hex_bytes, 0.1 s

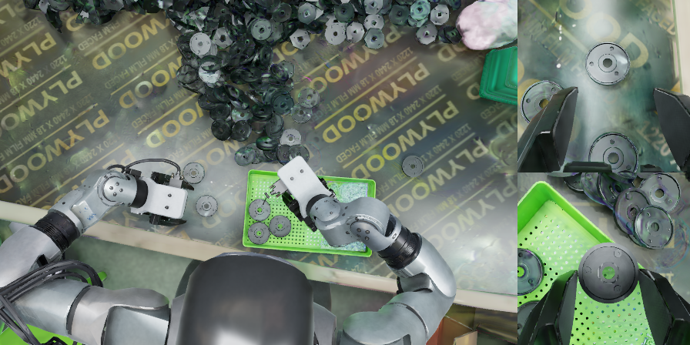R 83 821 58, -28 87 40, 81 -1 58, 42. L -127 840 24, 63 77 -15, -23 0 -97, 57. Camera 878, 2 99 10, 100 -2 0

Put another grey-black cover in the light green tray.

8187D78137E27F980DA7A7D18017E77F280F80D4DF
